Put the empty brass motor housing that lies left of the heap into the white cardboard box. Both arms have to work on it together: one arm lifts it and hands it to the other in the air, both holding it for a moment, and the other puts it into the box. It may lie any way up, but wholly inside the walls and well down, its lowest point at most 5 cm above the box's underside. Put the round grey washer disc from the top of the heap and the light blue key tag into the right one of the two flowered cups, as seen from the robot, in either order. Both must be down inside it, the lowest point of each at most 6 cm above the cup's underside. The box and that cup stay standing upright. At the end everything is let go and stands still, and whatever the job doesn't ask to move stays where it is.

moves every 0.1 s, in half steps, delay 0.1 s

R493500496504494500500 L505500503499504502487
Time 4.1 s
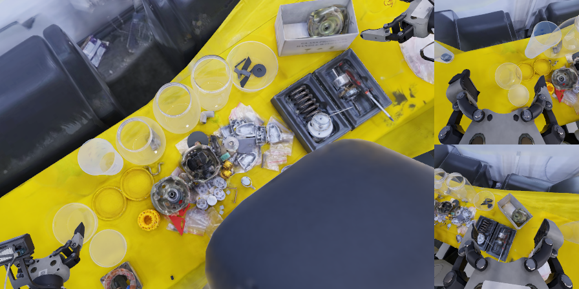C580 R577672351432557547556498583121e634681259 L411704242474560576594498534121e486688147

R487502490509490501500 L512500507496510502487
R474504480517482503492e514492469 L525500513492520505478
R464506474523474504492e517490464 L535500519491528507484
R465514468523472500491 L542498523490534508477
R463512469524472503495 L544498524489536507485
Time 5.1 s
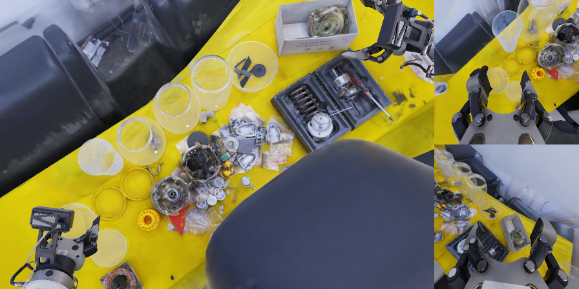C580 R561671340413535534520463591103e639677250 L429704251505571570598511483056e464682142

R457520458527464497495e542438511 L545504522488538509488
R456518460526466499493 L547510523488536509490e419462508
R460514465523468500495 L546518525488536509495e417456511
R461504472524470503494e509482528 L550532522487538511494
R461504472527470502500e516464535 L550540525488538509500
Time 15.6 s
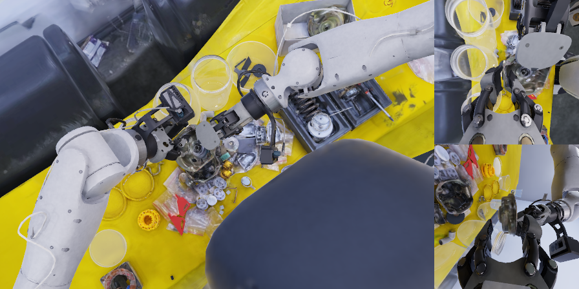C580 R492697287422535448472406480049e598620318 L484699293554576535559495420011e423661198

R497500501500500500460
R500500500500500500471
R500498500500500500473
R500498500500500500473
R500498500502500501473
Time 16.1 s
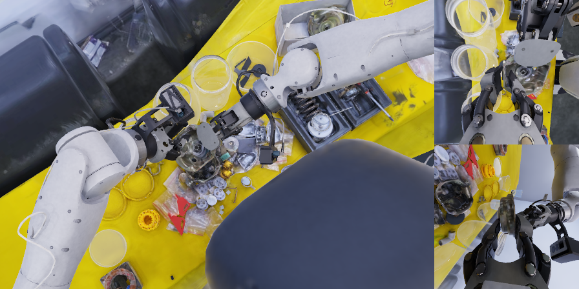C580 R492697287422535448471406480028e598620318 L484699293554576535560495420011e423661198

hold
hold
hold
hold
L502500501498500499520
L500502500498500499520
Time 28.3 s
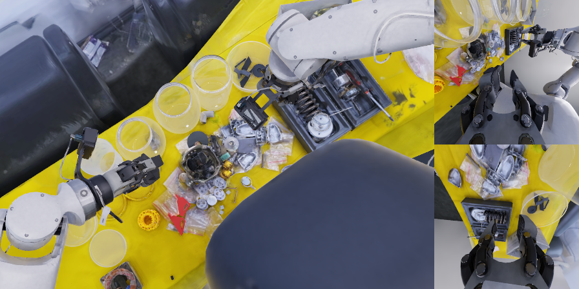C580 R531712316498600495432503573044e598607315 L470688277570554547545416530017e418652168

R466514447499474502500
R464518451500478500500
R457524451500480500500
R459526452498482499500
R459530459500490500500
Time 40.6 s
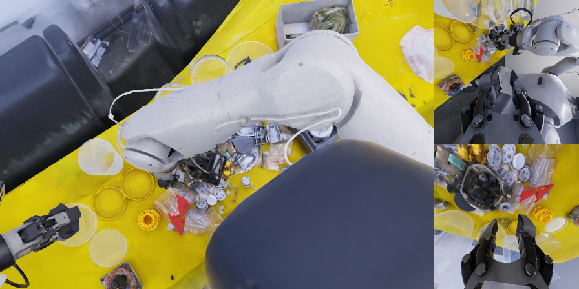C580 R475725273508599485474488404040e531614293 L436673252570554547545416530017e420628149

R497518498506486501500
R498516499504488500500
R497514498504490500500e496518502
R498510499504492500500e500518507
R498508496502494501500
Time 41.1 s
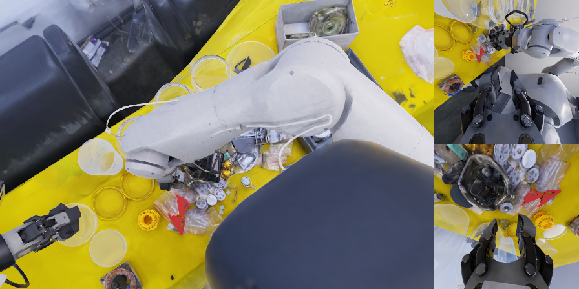C580 R474728273508599490484492402040e529617292 L436673252570554547545416530017e420628149

R496510502502494501500
R496510502502494501500
R498508499
R499504497
hold
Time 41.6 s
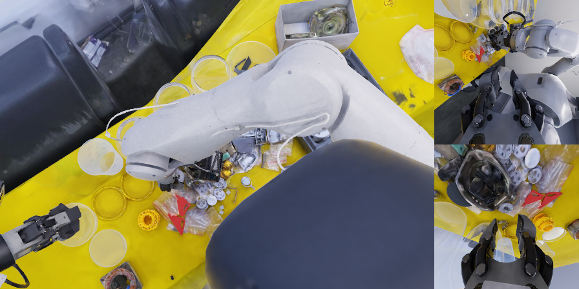C580 R474730273508599491487492401040e529619292 L436673252570554547545416530017e420628149

hold
R498516499504498500507
R498528499504498500507
R500536496505500499505
R501536498505500499500
R499532497
R498526499504500500500
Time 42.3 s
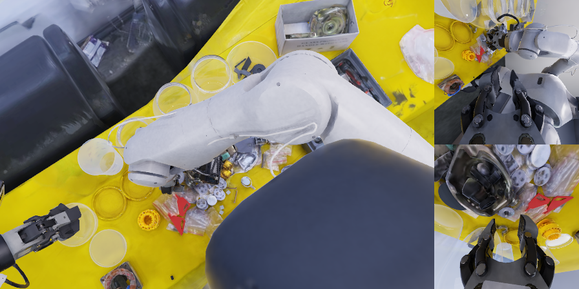C580 R473737273508600495488496401047e527623290 L436673252570554547545416530017e420628149

R498514499
R501512498e501518505
R500514500e503520506
R501514498
R501510503
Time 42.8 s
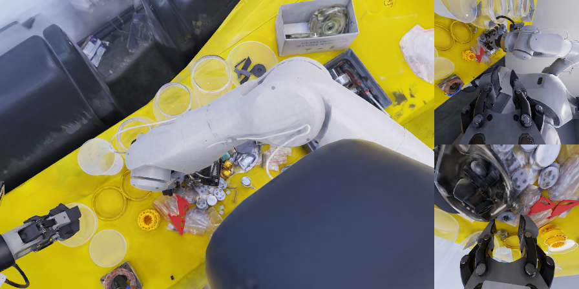C580 R473741272508600497488498401047e526627290 L436673252570554547545416530017e420628149

R500508504
R500510504
R501512503
R500508500
R500504500501500498460
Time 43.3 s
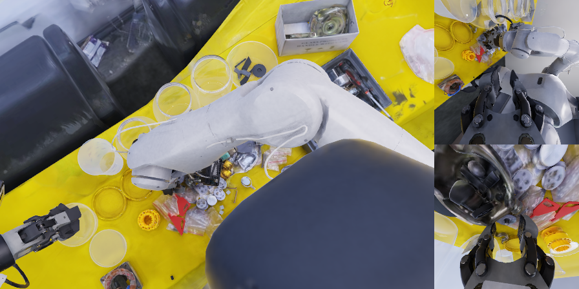C580 R473743273508600497488498401047e526628290 L436673252570554547545416530017e420628149

R499502502501500498460
R501502498500500500462
R501500498500500500462
R501500498500498500462
hold
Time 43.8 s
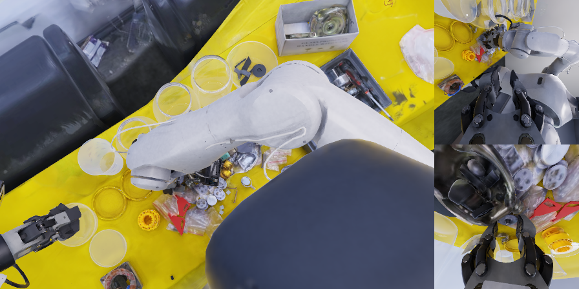C580 R473743273508600497488498401039e526629289 L436673252570554547545416530017e420628149

hold
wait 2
R501492498
R501484498
R498466499
R497454501
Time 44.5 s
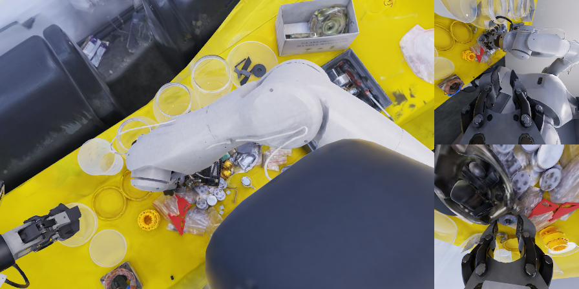C580 R474740272509600497489498401039e526626290 L436673252570554547545416530017e420628149

R498450503499512502490
R500452504497520501490
R501456505496530500490
R503460506494536499490
R503462506494540499490
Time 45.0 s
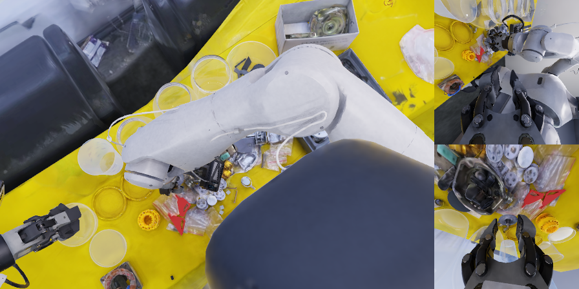C580 R475729272509599492470495405039e530620293 L436673252570554547545416530017e420628149

R502460508493540500490
R503460506493540500490
R505460508494542499490
R503460506494540499490
R503460506493540500490
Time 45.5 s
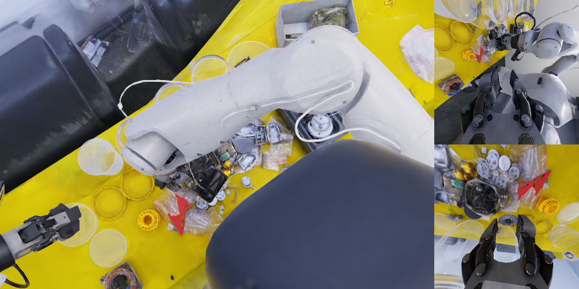C580 R476720272507599484439492421039e536617299 L436673252570554547545416530017e420628149

R505464508493540500490e525470513
R505468508491540499490e521464508
R504474516497538498490
R504478516497540498490
R502480508493540500490
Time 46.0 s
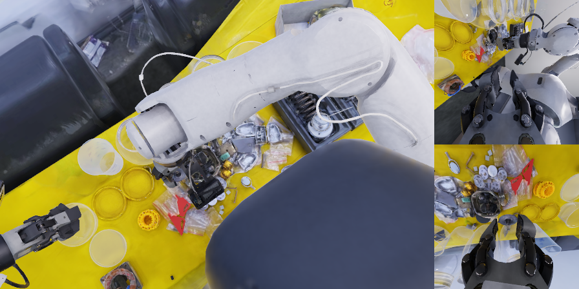C580 R477713273501598478415489448039e542612303 L436673252570554547545416530017e420628149

R503482506491540499490e520472505
R505482508492540498490e513458494
R505480519499538497490
R506480510495538497490
R505480512494540499490e514458492
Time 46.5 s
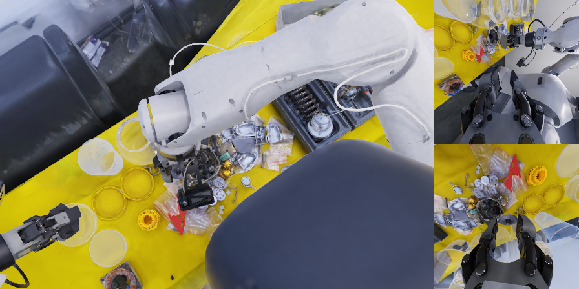C580 R478709273494596472402488482039e547607305 L436673252570554547545416530017e420628149

R504480514494540499490e511450486
R506482517497538498490
R505482512497538498490
R505482512495538497490
R505480512494538499490 L514504508
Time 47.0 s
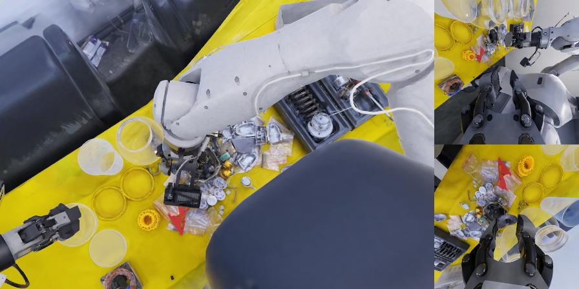C580 R479705274485594470402490518039e551599303 L436673252570554547545416530017e419629149

R505480512494540499490e518468492 L525510517
R505482512497534498490e517472491 L544516531
R504484514498528499490 L555520540
R504486509496526500490 L558518539
R503488511496526500490 L557518538
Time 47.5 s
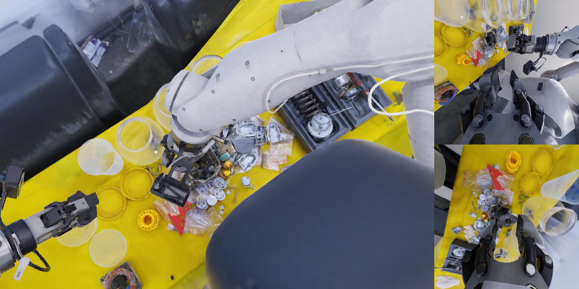C580 R479701276477593471412493546039e554594302 L445677260570554547545416531017e418634153

R500488512497526498490 L560520540
R500488512497524498490 L563520542
R501492510497516501490 L543512525
R501492510497520501490 L541514524
R500490512496526500490 L544520531
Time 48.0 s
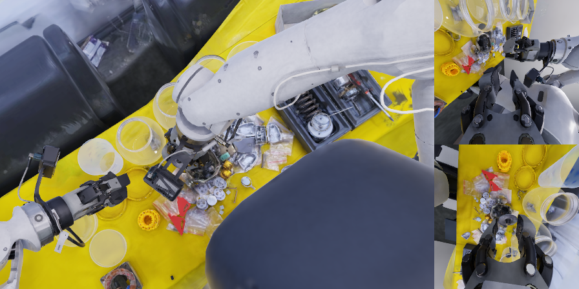C580 R479699278472592473423495563039e557591302 L457681269569555547545416531017e417642159

R500488512496522500490 L552520531
R501492510498514499490 L531512518
R499492509498514499490 L523512512
R499492509497518501490 L522514513
R499492509497516501490 L525514513
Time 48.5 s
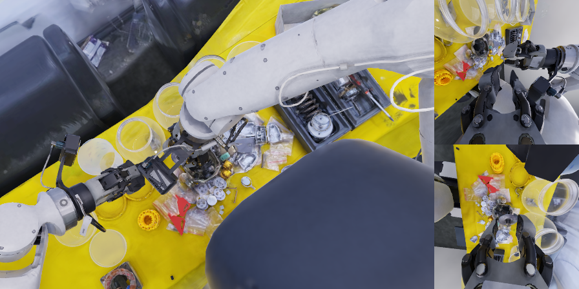C580 R479698279469592476434497575039e559590302 L465685274570554547545416530017e417648164

R502492508498514499490 L520512509
R499492509498512499490 L517510507
R499494506497508501490e511504509 L513508505
R499494506499508502490e511506509 L511506504
R498496503497508501490 L511506504
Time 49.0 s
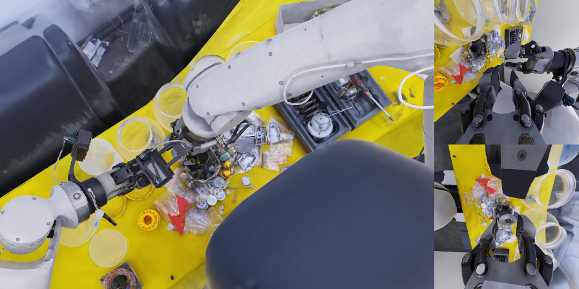C580 R479697281467592478441499581039e561589302 L468687276570554547545416530017e417651167

R499496502497508501490 L511506504
R498494503498508499490 L511506504
R501494503498506499490 L510506503
R498494503 L506504501
R498496503
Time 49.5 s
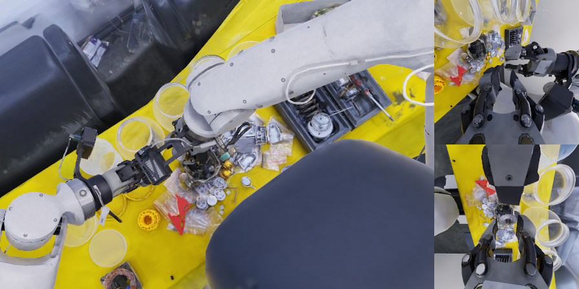C580 R480696281467592478445500583039e561590303 L470688277570554547545416530017e418652168

R497496501
R497496501
R497496501
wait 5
L507506504
L514512508
L520516509
L520518509
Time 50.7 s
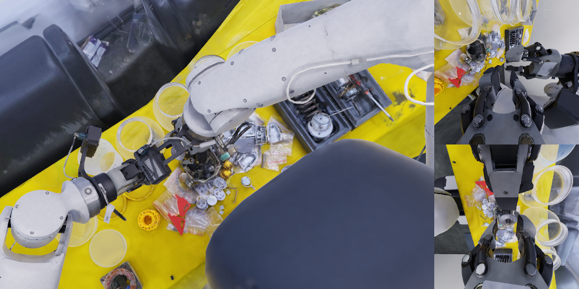C580 R479696281467592478445500584039e562590303 L472690279570554547545416530017e418653170

L518518508499500497500
L513514505
L509512505
L509510505
L509510505
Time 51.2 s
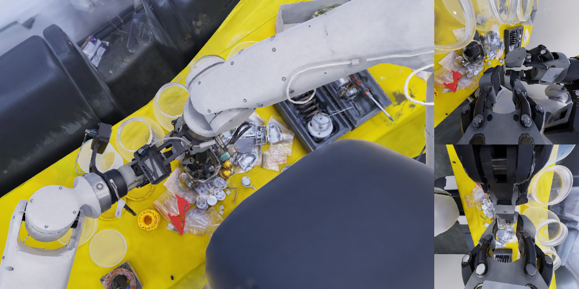C580 R479696281467592478445500584039e562590303 L476692281570554547545416529017e419656172

L507510504
L502508504
L502508504
L505510503
L503508502498498499483
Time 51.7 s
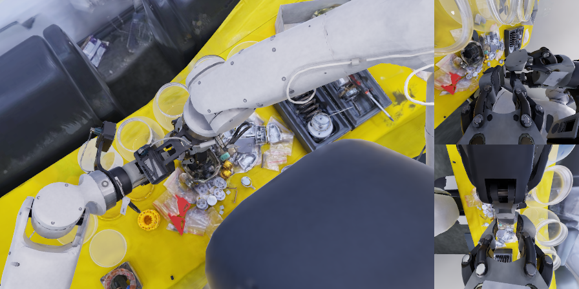C580 R479696281467592478445500584039e562590303 L478694282570553547545416529017e419657173

L500504500498498499483
L500502500498500499493
hold
hold
hold
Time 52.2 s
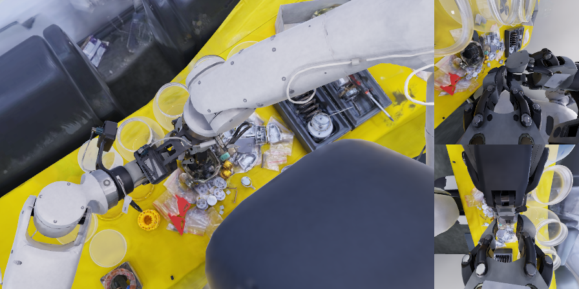C580 R479696281467592478445500584039e562590303 L478694282570554547544416530001e419658174

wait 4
R500500500500500500514
R500500500500500500512
R500500500500500500510
hold
hold
hold
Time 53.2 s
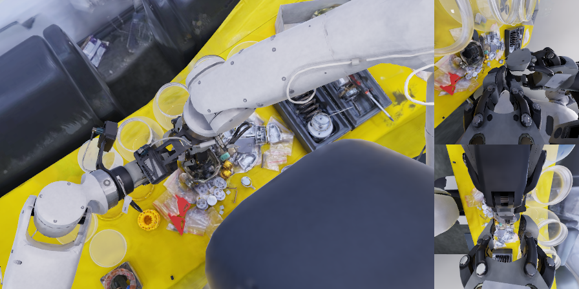C580 R479696281467592478445500584049e562589303 L478694282571554546544416531001e419657173

hold
R507498504 L490492494
R514496508 L481486489
R527498514502492501500 L463476480500500504500
R534500513503484499500 L452468474499502506500
R537508508503474499494 L445474486494506518500
R534514501504466500494 L449486500491508527500
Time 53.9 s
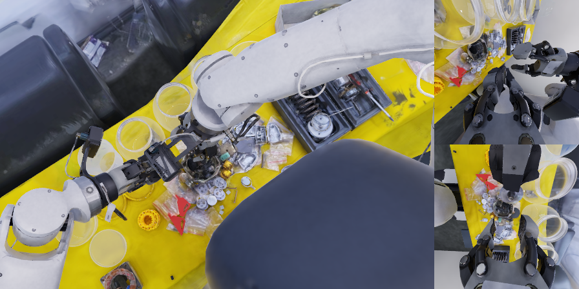C580 R485696283469592476435498576048e566589304 L469690277568559543550419532001e417652172

R534520497505464499494 L451494513491510532500
R534522494505464499500 L453500516488512532500
R534522494505462499495 L452500518487512534500
R534522494505462499500 L454498519486512536500
R534520494504462498495e512524519 L455498517486512536500
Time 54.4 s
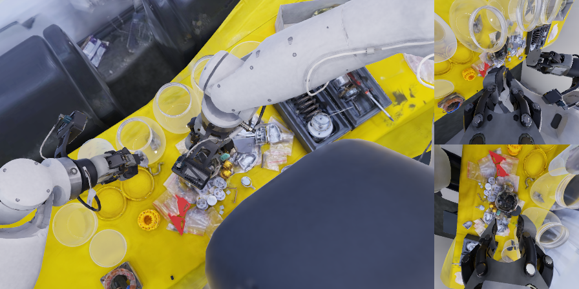C580 R493700283479594473413494549039e568592306 L456691280551582528574442535000e415647183

R535520493504462498500e513526522 L455500517487514534500
R530520492504464500495 L451504515487514534500
R531520491504462500500 L448510513486512536500
R531520491503462499500 L443518510486512536500e499446546
R531520491503462499500 L440524507486512536500e499444541
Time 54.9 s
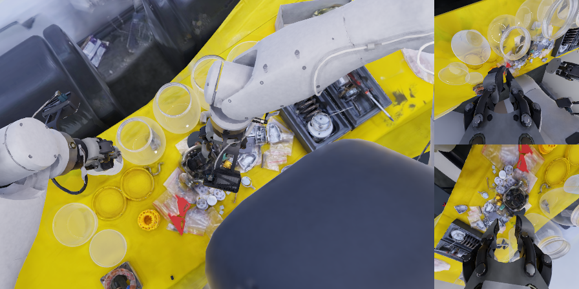C580 R502705283489596473401493515033e569596309 L444694282525596512591472530000e414639196

R530524488504462498500e489504498 L435528504486512536500
R528528484504462498500e479498492 L438528503487512534500
R527536481508460498500 L455522501490508524500
R526542476507460500500 L471514502493506517500e504466521
R527546470504460498500 L486506501495504509500e502462513
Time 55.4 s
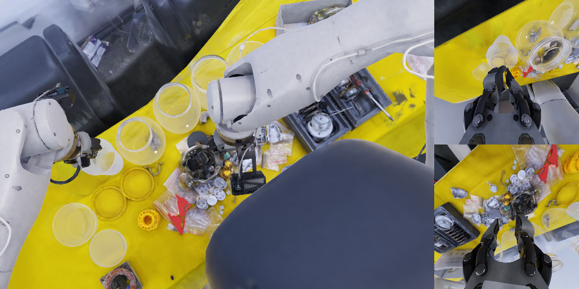C580 R508712280498597477402493480033e565598309 L431701283502600501597498524000e415632204

R526544471504460498500e452500483 L491498499
R526544471504460498500e444496476 L497498501
R530544476508460495500
R526544476506462497500 Le500470500
R522540474504466498500 Le500462500
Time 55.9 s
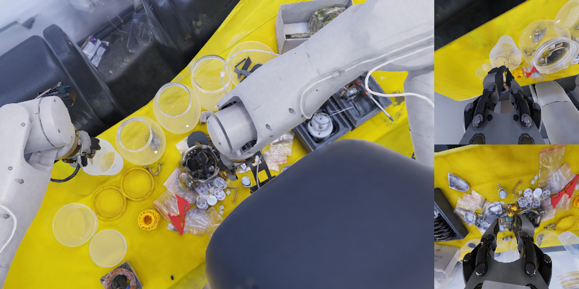C580 R513723275506598483415496448033e556600307 L431701283501600500597499523000e415627206

R519530479504474498500 L494496499
R517524482504480498500 L496498500
R514520485501482498500
R513518487501484498500 Le502472501
R512516488501486498500 Le503466502
